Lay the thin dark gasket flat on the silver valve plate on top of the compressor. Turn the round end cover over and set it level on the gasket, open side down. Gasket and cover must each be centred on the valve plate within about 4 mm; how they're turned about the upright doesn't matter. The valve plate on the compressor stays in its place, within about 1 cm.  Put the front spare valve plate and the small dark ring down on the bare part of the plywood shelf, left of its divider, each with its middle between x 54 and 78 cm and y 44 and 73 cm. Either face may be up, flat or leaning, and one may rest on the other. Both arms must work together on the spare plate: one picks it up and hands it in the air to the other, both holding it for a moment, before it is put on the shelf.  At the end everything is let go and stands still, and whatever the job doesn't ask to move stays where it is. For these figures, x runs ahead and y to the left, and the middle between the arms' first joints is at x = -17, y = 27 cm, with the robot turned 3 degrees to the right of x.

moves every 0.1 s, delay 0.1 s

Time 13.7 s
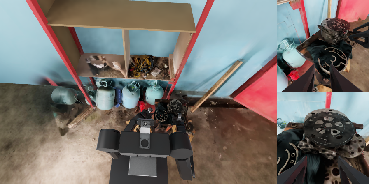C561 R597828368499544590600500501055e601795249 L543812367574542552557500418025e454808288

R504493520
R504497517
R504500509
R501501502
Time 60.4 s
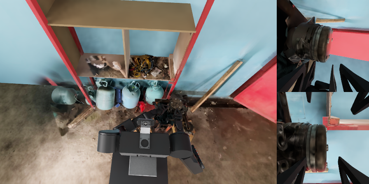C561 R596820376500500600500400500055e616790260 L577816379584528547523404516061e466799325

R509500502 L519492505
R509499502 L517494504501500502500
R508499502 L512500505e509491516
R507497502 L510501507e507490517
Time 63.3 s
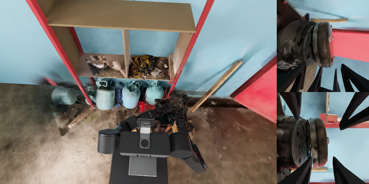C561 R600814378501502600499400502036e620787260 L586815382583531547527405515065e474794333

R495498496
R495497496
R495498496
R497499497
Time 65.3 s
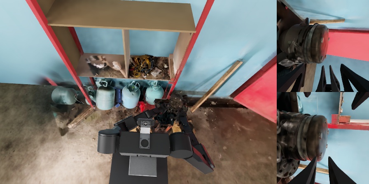C561 R604815378496536593499407536015e631777266 L575813380584526547523403512058e463795331

R507468547479496497495 L440515500505504488486
R508477545478498497494 L438517507505502489480
R506488542475499498500 L439524509504501491487
R508496539473503498494 L451527505501500494488e477505477
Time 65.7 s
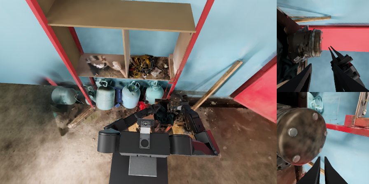C561 R607808392494569572494428569003e637769289 L554813382591502541502400499030e446797325

R505498539473506499500 L463526504499499498495e487506480
R492505537473506503500 L481515499
R489509534473508503500 L491510498
R489511530472510503500e461487573 L494507497
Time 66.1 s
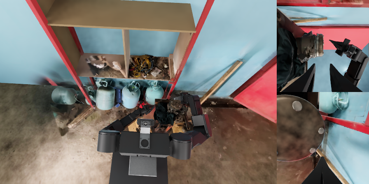C561 R609810403503593538498462593000e629766317 L547818383591499542499400500025e442798321

R485511529471511505500e465467573 L495506497
R496514523473510501500 L495507497
R494519515473509502500 L496506496
R492524507481506501500 L497504497
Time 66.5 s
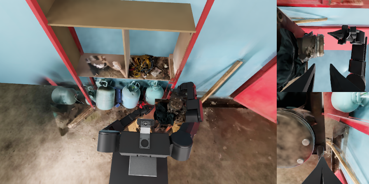C561 R605815412500600505512495599000e618757340 L546819383591500542499400501025e441798321

R495522501489503500500 L499502499
R501522497494502498500e487478518
R502520497495501498500e486482516
R505505501497499496500
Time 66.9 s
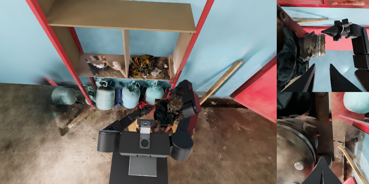C561 R603824410498600494515507599000e612748350 L545820383591500542500400501025e441798320

R498495505
R494494507
R494493508
R494493508
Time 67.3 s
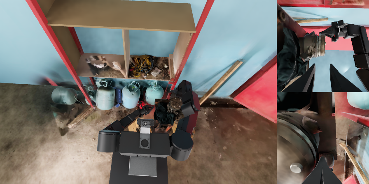C561 R605826409499600491516509598000e610746352 L545820383591500542500400500025e441798320

R494493508
R496495505
hold
hold
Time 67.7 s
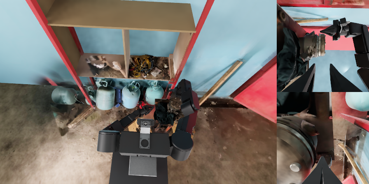C561 R604824411500600492515508599000e609745353 L545820383591500542500400500025e441798320

hold
R500502499499502500500
R499505498498505500500
R497505497498505501500
R494504498499503503500e497500502
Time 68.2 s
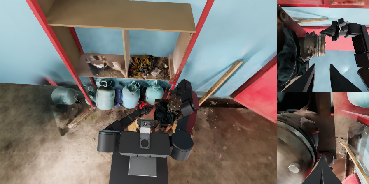C561 R604826410501599490519510598000e608746353 L545820383591500542500400501025e441798320

R496503498499502502500e499499501
R505502497
hold
hold
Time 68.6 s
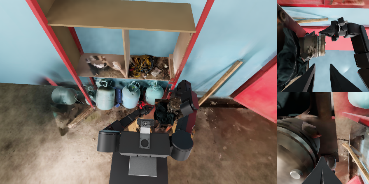C561 R603827410499599489521511597000e607746353 L545820383591500542500400501025e441798320

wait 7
R499500499 L505500498505501503500
R499500498499500501500 L509500497510502507500
R496501497499500503500 L518499496516504511494
R502501496 L525496495522506515494
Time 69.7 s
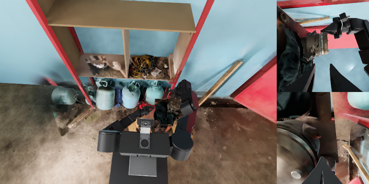C561 R603826410497599489521511597000e607745354 L547822381591504541509401490024e441797321

R501501496498500500500 L529491499524506516494
R500501496e498495503 L533487497525507515500
R502501496498500499500 L535486493525508514494
R507501495497499497500 L535484492525508514500e518494518
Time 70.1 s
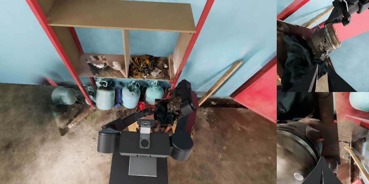C561 R601826409496599487520514597000e607744354 L555825379592516537532416456016e445795328

R506501495 L535482492525508514495e520494517
R504501495498500498500 L536481491524507513500
R500502496 L537481491525508513500
R500502497 L537481491525509513500
